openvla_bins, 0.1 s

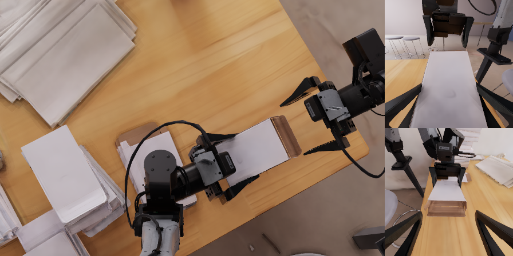R 199 -1 1160, -81 44 39, -42 -90 14, 98. L 96 57 1196, 90 -36 25, 41 89 -20, 86. Camera 1264, 0 -20 -98

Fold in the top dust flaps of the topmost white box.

128 128 129 132 136 127 255 128 128 128 128 128 128 216
